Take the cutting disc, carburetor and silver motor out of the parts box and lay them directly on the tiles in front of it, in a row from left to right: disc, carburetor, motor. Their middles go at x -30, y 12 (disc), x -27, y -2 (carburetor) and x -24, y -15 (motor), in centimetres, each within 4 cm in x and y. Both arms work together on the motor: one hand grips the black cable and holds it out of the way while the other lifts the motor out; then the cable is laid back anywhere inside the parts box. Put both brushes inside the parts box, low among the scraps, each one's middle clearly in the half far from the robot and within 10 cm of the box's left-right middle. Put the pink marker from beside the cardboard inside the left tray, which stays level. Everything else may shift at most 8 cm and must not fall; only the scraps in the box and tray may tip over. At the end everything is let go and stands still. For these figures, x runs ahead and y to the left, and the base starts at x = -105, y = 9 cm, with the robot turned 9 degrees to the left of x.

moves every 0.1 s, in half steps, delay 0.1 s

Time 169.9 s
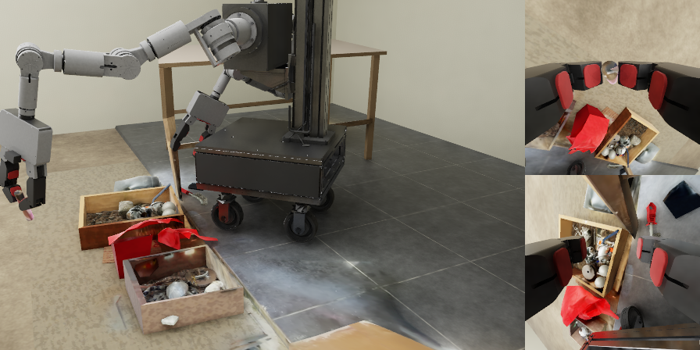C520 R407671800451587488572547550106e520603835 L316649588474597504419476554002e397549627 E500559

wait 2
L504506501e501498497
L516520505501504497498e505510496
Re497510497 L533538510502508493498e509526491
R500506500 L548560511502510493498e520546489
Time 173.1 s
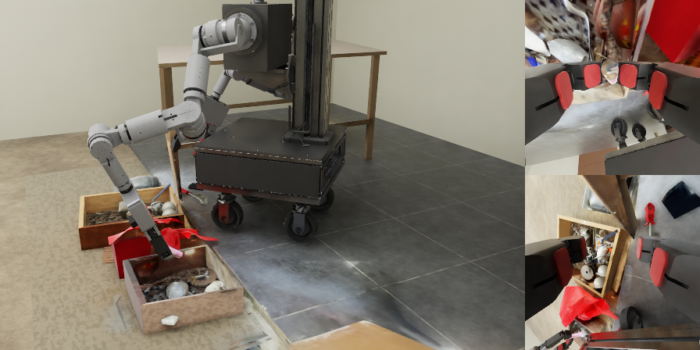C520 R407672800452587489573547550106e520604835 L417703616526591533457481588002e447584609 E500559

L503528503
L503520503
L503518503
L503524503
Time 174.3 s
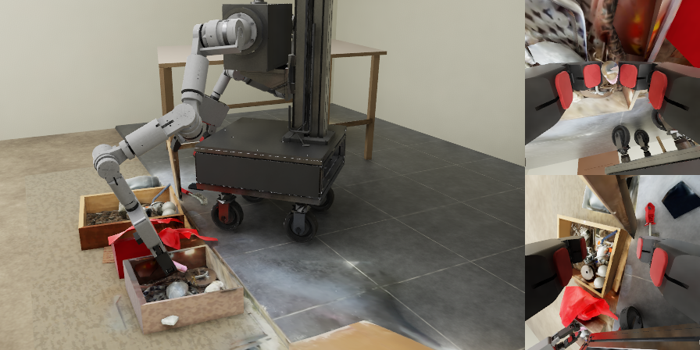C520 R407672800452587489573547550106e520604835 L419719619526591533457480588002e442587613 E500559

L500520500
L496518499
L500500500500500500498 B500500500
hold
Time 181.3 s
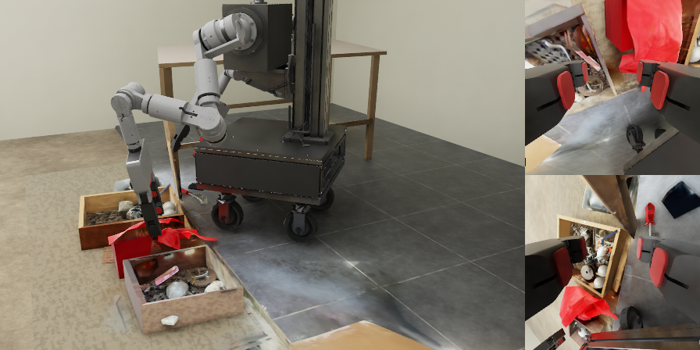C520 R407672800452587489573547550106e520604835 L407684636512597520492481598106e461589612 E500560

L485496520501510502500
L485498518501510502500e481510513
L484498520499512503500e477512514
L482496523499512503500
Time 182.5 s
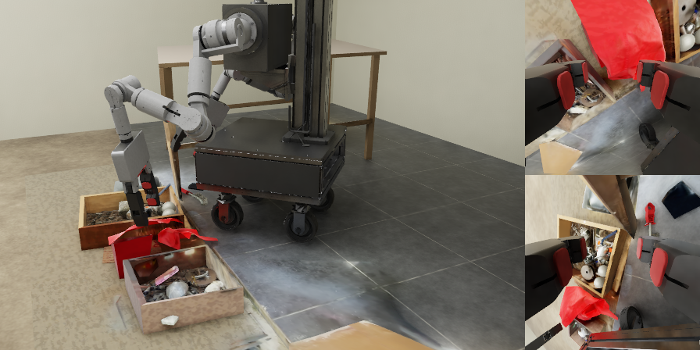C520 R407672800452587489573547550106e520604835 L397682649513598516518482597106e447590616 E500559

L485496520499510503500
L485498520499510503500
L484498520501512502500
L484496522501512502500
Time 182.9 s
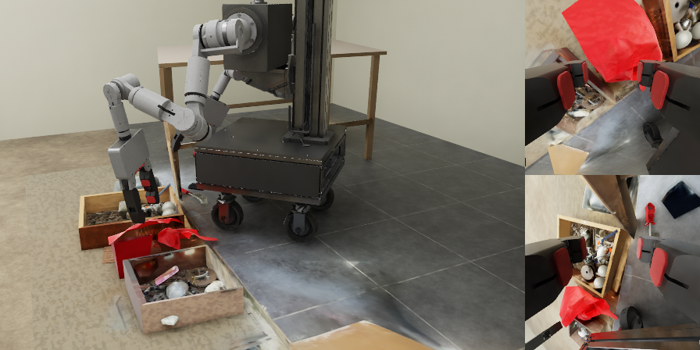C520 R407672800452587489573547550106e520604835 L394681654513598515526482595106e442591618 E500559

L482496523501512502500
L482496523501514502500
L485496518499512503500e483506518
L485496518499510503500e484508520
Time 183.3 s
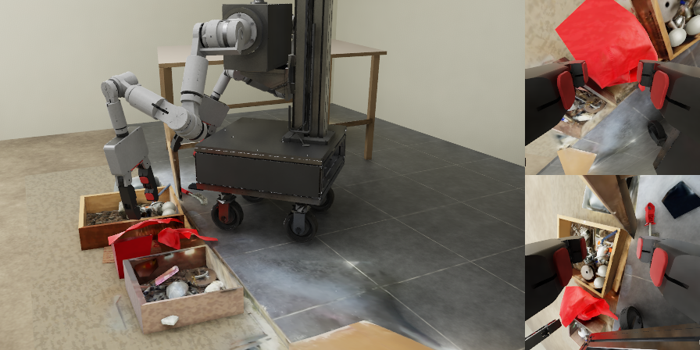C520 R407672800452587489573547550106e520604835 L391680658513598514536482592106e437590620 E500559

L484496522501512502500
L483496525501512502500
L482496523501512502500
L482496523501512504500
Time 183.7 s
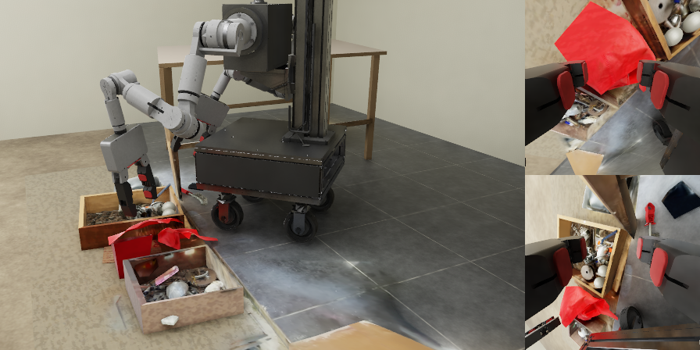C520 R407672800452587489573547550106e520604835 L387679663513598513543483588106e433590623 E500559

L485496520501510502500
L485498520499510503500
L484496522499512503500
L482496523501514502500
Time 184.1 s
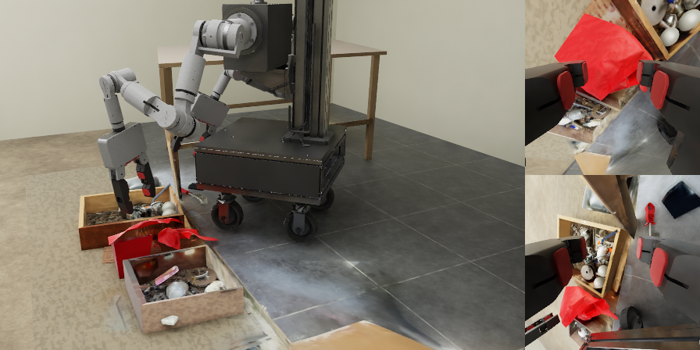C520 R407672800452587489573547550106e520604835 L384678667512599511551484585106e429590625 E500559

L482496523501514502500
L482496523501512502500
L485496520501510502500
L485496520501510502500e485504520
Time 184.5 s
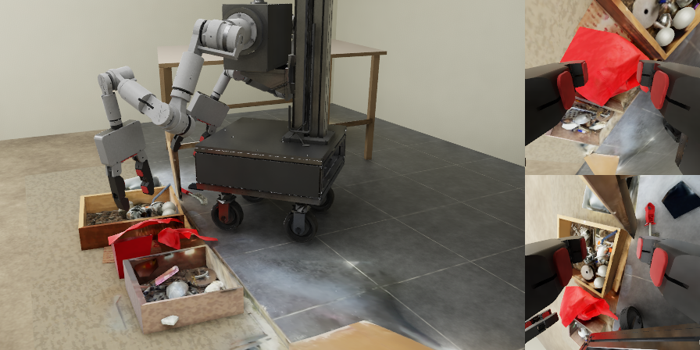C520 R407672800452587489573547550106e520604835 L381678672512599511559484579106e424589628 E500559

L484498522499512503500e484502522
L482496523499512503500
L484496520501510502500
L485496518501510502500
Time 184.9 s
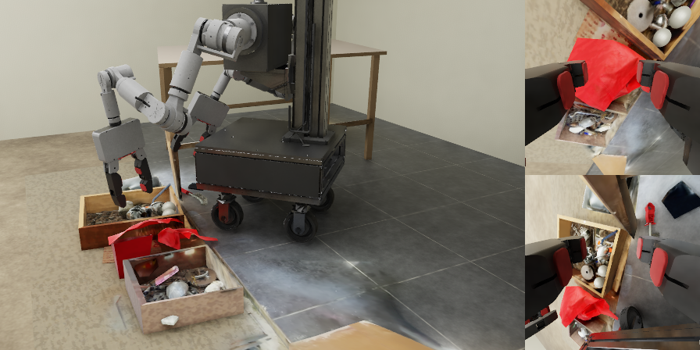C520 R407672800452587489573547550106e520604835 L378677676512599509565485574106e420588632 E500559

L489498516501510502500
L490498514501508502500
L490498514501506502500
L490498514501506502500
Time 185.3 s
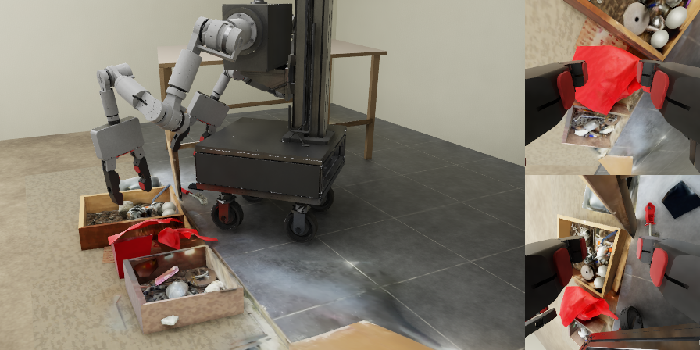C520 R407672800452587489573547550106e520604835 L375676679511599509570486570106e417587634 E500559

L491498511501506502500
L492498509500506500500
L494500508500506500500
L493500511
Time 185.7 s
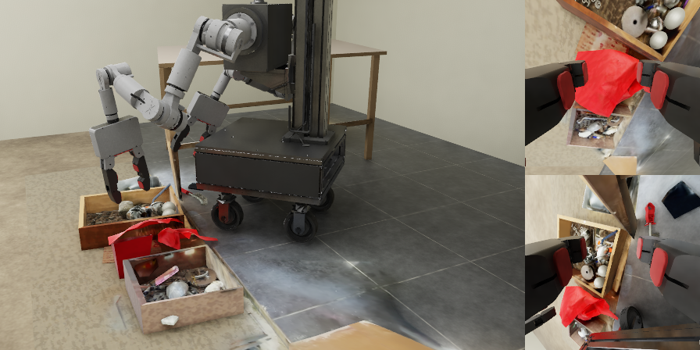C520 R407672800452587489573547550106e520604835 L373676681511599508573486567106e415586635 E500559

L494500508501504502500
L494498508
L496500506500504500500
L496500506
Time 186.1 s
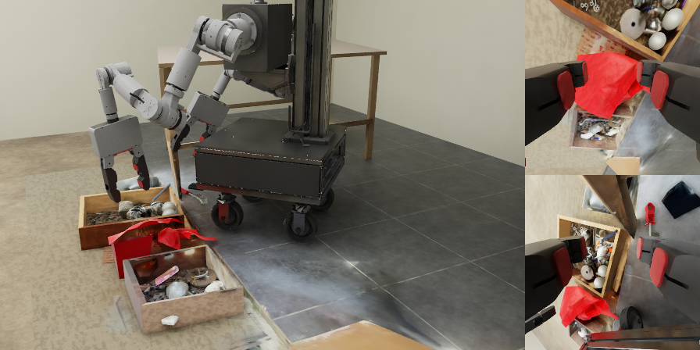C520 R407672800452587489573547550106e520604835 L372676683511599508575487565106e414586636 E500559

L496500506498504501500
L496498506
L496498508501502502500
L496500506501504502500
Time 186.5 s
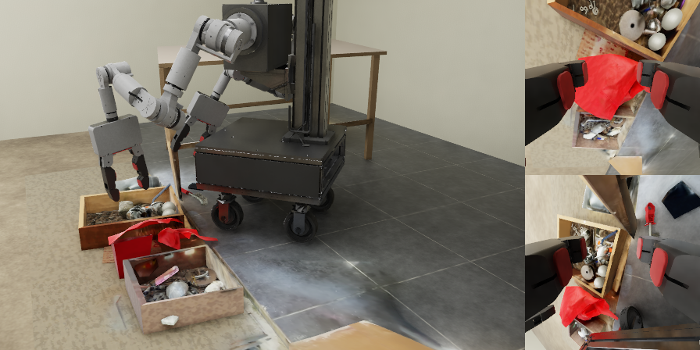C520 R407672800452587489573547550106e520604835 L371675684510599508577487563106e413585638 E500559

L496500506
L496500506
L496500506500504500500
L496500506
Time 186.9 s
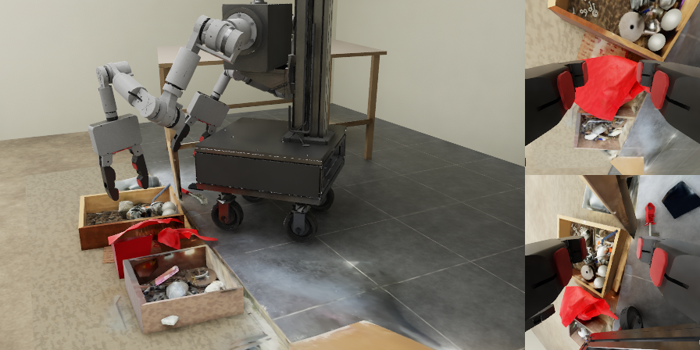C520 R407672800452587489573547550106e520604835 L371675685510599507578488561106e412585638 E500559

L497500505
hold
hold
hold
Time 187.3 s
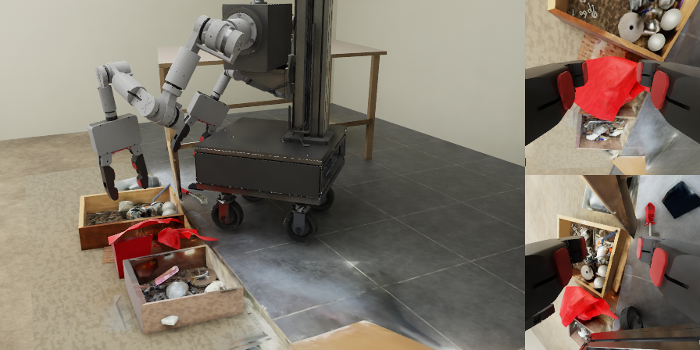C520 R407672800452587489573547550106e520604835 L370675686510599507579488560106e411585640 E500559

hold
L501506510502504499500e501504504
L504526537502516499500e499508522
L509548571504532501500e494512544
L514564599505548503500e494516565
L516574619506560504500e492514585
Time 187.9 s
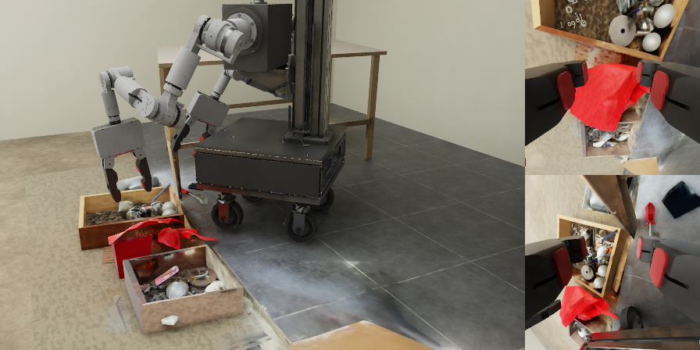C520 R407672800452587489573547550106e520604835 L372682696511599507588486545106e411586646 E500559

L516574636504568507500e492510597
L513570641504576511500e495504607
L509560640503580516500e501498605
L502548634502578518500e504492602
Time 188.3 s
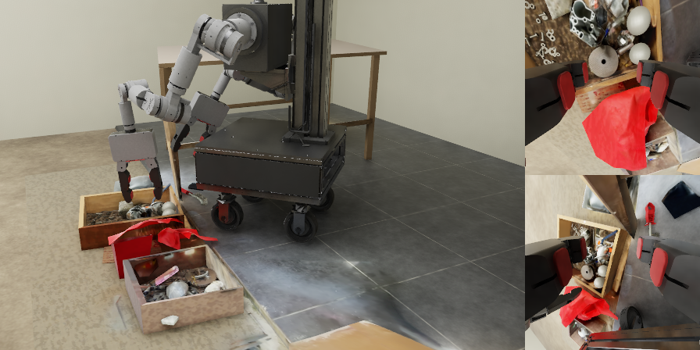C520 R407672800452587489573547550106e520604835 L375698725509600504599492493106e410588666 E500559

L495532624503574520500e507488592
L491518606500564519500e509486577
L491510581499548515500e508486561
L494502551501528510500e505492534
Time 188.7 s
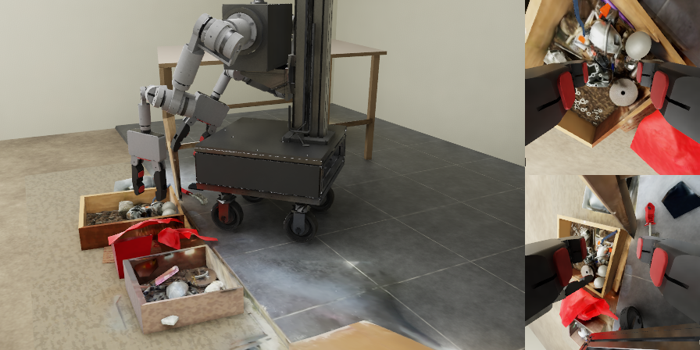C520 R407672800452587489573547550106e520604835 L375705749497600503583504445106e411586684 E500559

L497500518501512504500e501498510
hold
hold
hold
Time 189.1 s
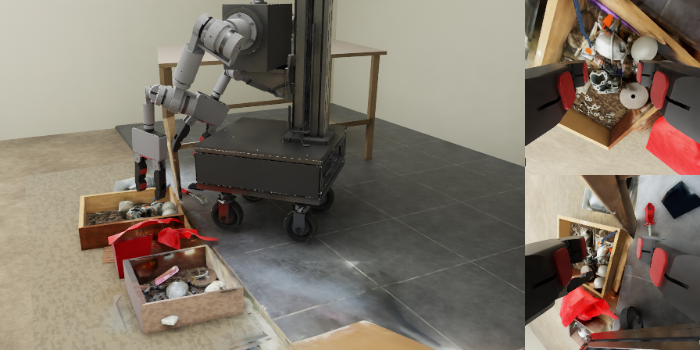C520 R408672800452587489573547550106e520604835 L374704754494600504577507437106e411585688 E500559

hold
L499512503500496500500
L497524505498494501500
L496528506498494501500
L496528508500494500500
L497524505e514504516
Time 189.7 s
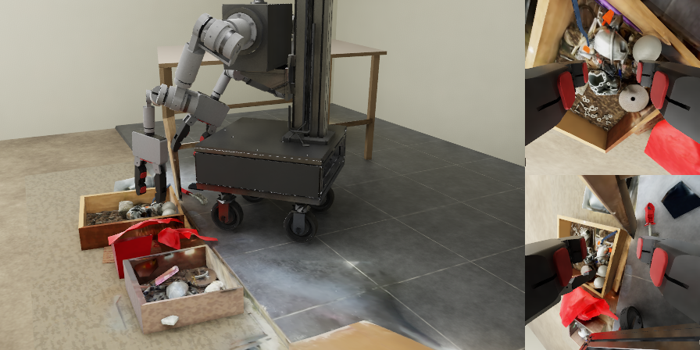C520 R408672800452587489573547550106e520604835 L374710754494600502579506440106e412584691 E500559

L499514504500498500477e514506510
L499510503500500500477
L500514500500500500477
L500518500500500500480
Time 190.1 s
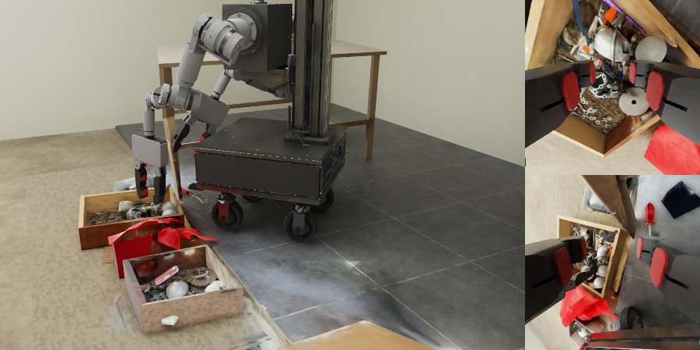C520 R408672800452587489573547550106e520604835 L373713754494600502581506441062e414584694 E500559

L501522502500500500496
L501526502500500500492
L501522502
L498522501503500501491
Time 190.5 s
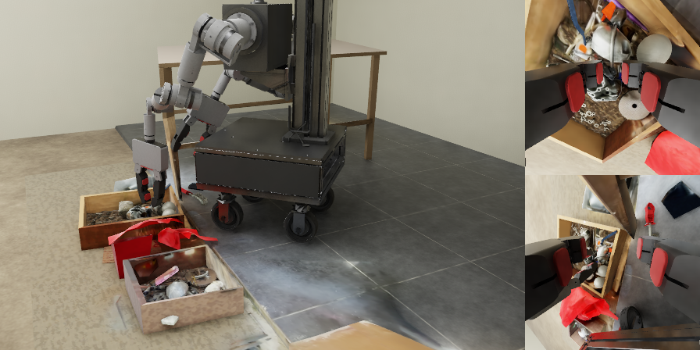C520 R408672800452587489573547550106e520604835 L373718754494600502581506441044e415583696 E500559

L499524503
L500520500500500500494
L500514500497500499491e500488519
L499508503500500500493
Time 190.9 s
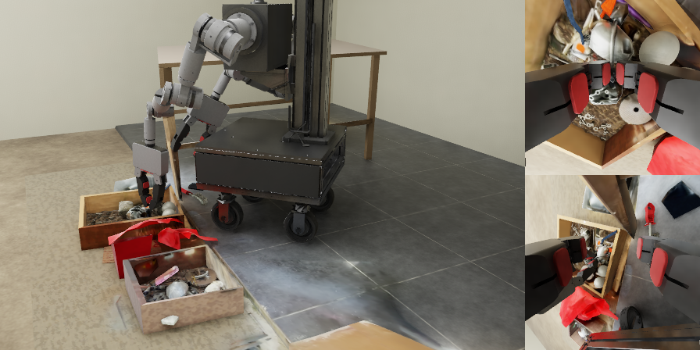C520 R408672800452587489573547550106e520604835 L373722754494600503581507441020e415583698 E500559

L499506503
L502504499e503492508
Le503490508
R500496500
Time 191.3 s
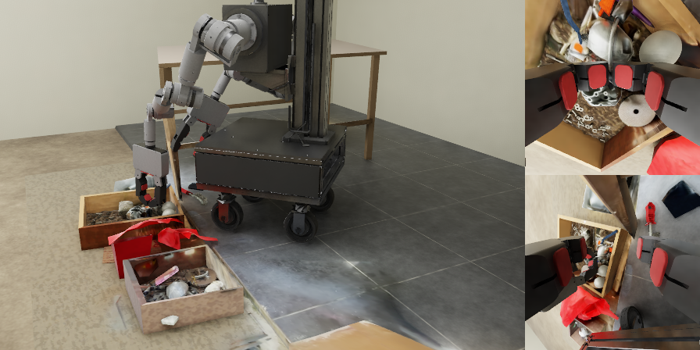C520 R407672800451587488573547550106e520605835 L373723754494600503581506441002e415583699 E500559

hold
L499490498
L500480500
L499458498
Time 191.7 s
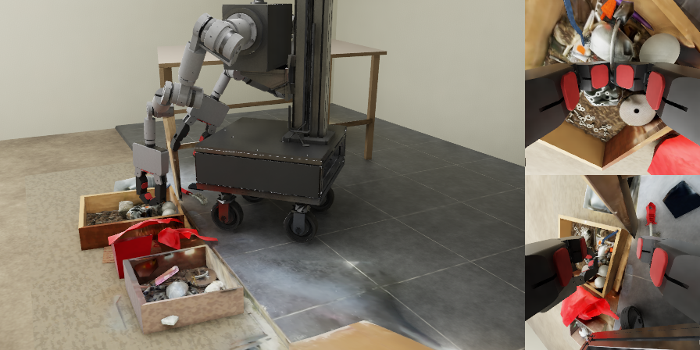C520 R407671800451587488573547550106e520604835 L373721755494600503581507441002e415583698 E500559

L501440497
L496424495502508506500
L492412496505514509500
L492412490506516511500
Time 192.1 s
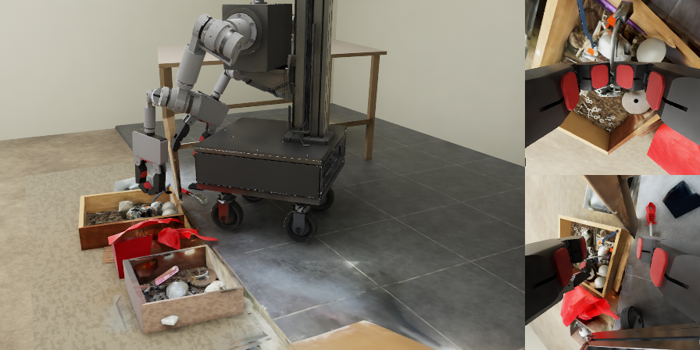C520 R407671800451587488573547550106e520604835 L373706755492599505578510438002e414587689 E500559

L491410492506516511500
L491410492506516511500e506516468
L490410495506516511500e511516475
L489412493506514511500
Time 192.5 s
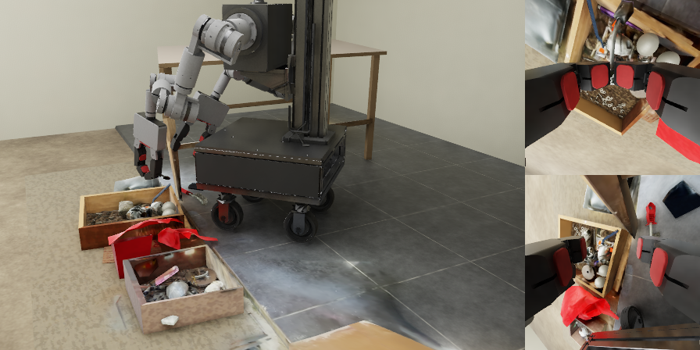C520 R407671800451587488573547550106e520604835 L371687754485598512568519430002e413590679 E500559

L490410495506516511500
L490410495506516511500
L489410497506516511500e497500492
L493450498503508508500e505504503
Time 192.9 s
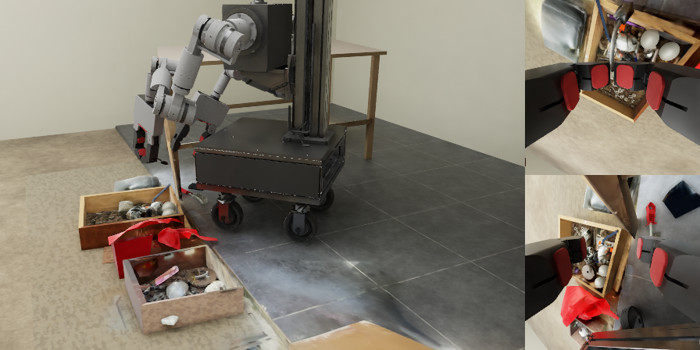C520 R407671800451587488573547550106e520604835 L369667753479596518558528423002e412590674 E500559

L497488499
hold
hold
hold
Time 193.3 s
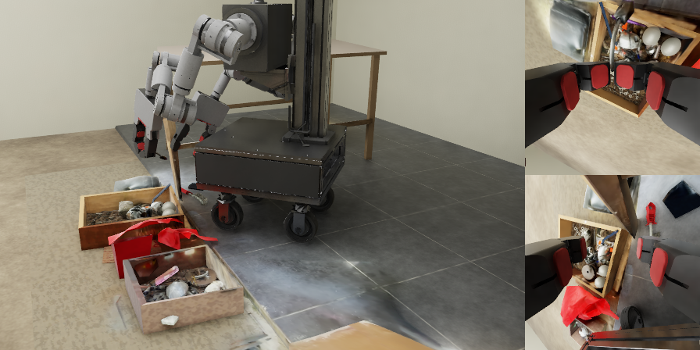C520 R407671800451587488573547550106e520604835 L368662753477595520555530422002e413590674 E500559

hold
B501501506
B501503512
B502504516
B502505519
B502506520
B502506521
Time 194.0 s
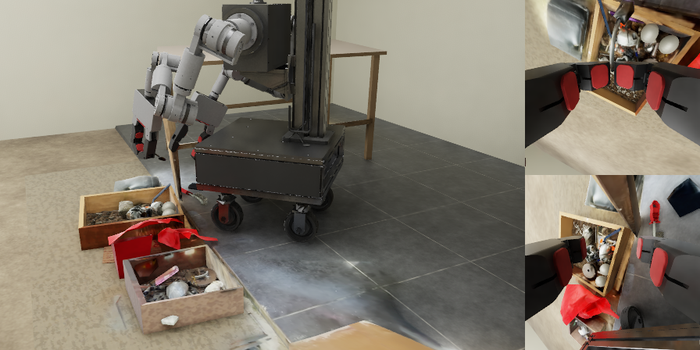C520 R405671797452587487571547552106e518604834 L368663749476595519557530423002e414590671 E500559

B502506522
B502506522
B502506522
B502506522
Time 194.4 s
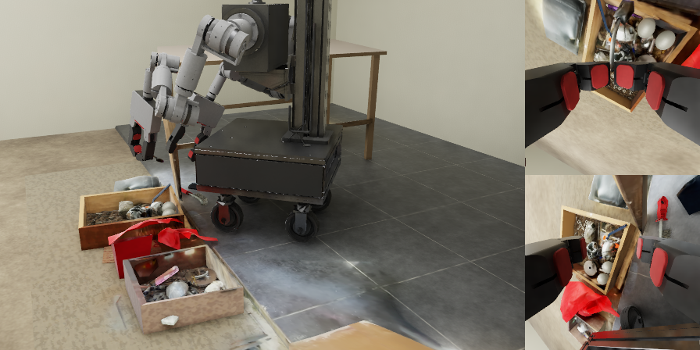C520 R403671792452587485569547554106e514604834 L367663743475595518560530426002e416590666 E500559

B502506522
B502507522
B502507522
B502507522
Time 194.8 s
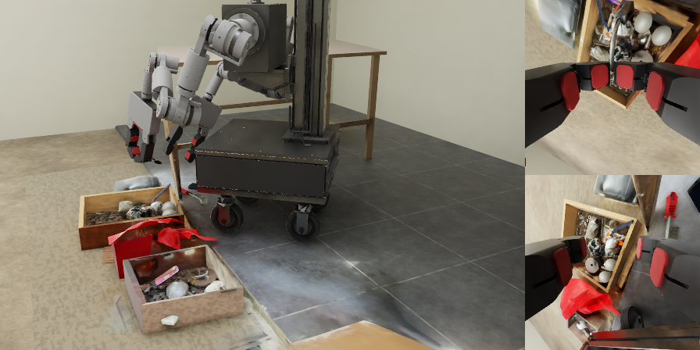C520 R400671786453587484567547557106e509604833 L367663736475595517563530428002e418590662 E500559

B502506522
B502506522
B502506522
B502506522
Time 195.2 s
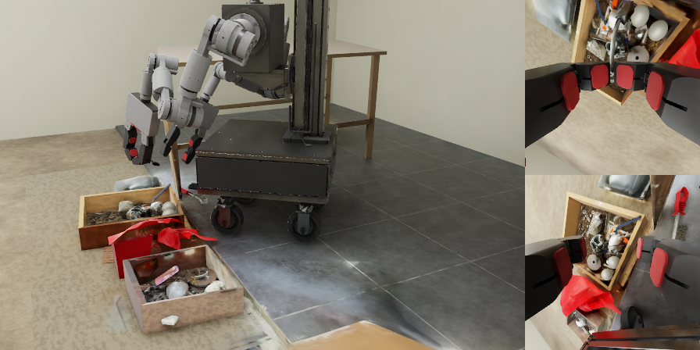C520 R398671781453587482565547559106e505604831 L366663730474595516566530431002e421590657 E500559

B502507523
B502507522
B502507523
B502506522
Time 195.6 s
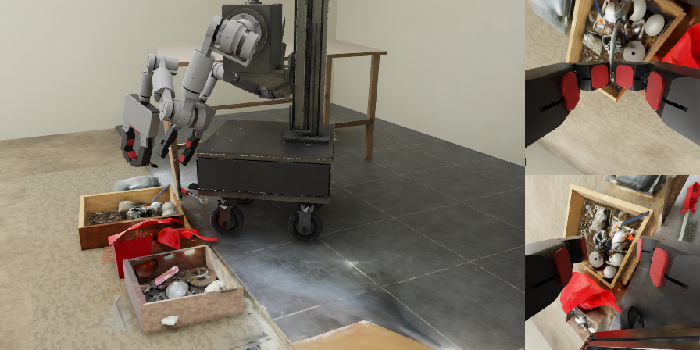C520 R396671775454587480563547562106e501604830 L366663723473595515568530433002e424590653 E500559

B502506522
B502506522
B503506522
B503506522
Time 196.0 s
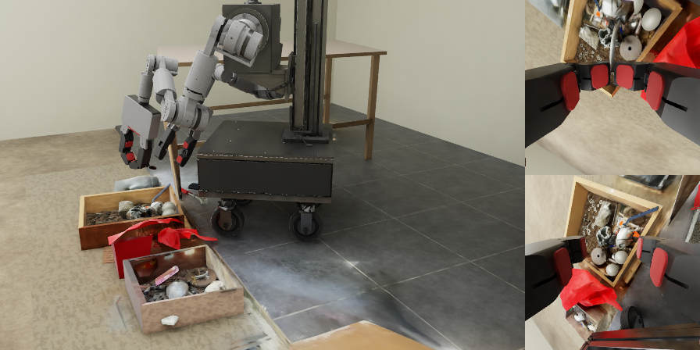C520 R394671770455587478560547564106e497604828 L367663716473595514571530436002e427590648 E500559

B503506522
B502507522
B502507522
B502507522
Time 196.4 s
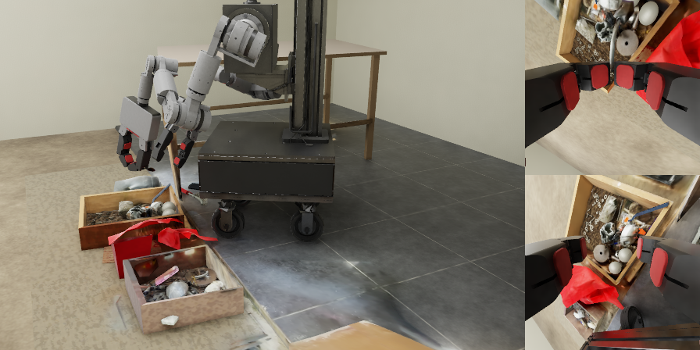C520 R393671764456587476558547567106e493604827 L367663710472595513573530439002e430590644 E500559

B502506522
B502506522
B502506522
B503506522
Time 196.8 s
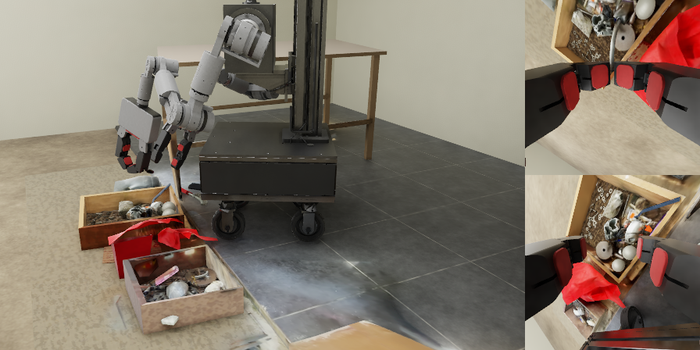C520 R392671759457587475555547569106e490604825 L368663703472595512575530441002e433590640 E500559

B503506522
B503507523
B503507523
B502507522
